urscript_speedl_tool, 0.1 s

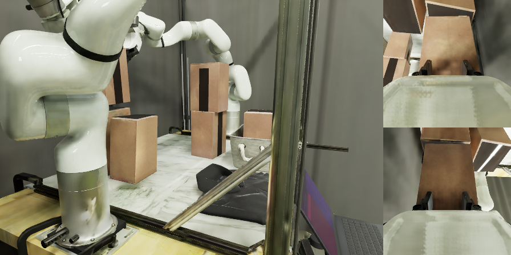R -300 -78 981, -23 74 -63, 94 -1 -35, 51. L -354 -76 823, 24 74 63, -94 1 34, 52. Camera 330, 0 19 98, 100 0 0

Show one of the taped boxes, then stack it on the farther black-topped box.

speedl(in_tool([0.004, -0.002, 0.011, 0.08, 0.00, 0.08]), a=5) # right
rq_move(111) # right
speedl(in_tool([0.013, 0.020, 0.004, 0.00, 0.00, 0.00]), a=5) # left
rq_move(113) # left
